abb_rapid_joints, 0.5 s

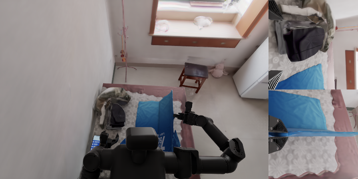R joints -23 -80 36 -110 -118 38 -28, 444 -330 250, 44 23 -87, -5 -96 -28, 9. L joints 58 11 5 -143 8 23 -3, 276 223 206, 82 -14 -56, -16 -99 1, 103. Camera -114 24 1466, 56 2 -83, 6 -100 1
T_ROB_R: MoveAbsJ [-23.3,-80.1,35.6,-109.6,-117.5,37.7,-27.8], vmax, fine, tool0;
T_ROB_R: g_MoveTo 9.0;
T_ROB_L: MoveAbsJ [57.6,11.3,5.2,-143.0,8.0,22.6,-3.5], vmax, fine, tool0;
T_ROB_L: g_MoveTo 103.0;

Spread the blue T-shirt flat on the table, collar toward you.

T_ROB_R: MoveAbsJ [-20.7,-81.5,37.5,-100.0,-108.9,37.5,-12.7], vmax, fine, tool0;
T_ROB_R: g_MoveTo 0.0;
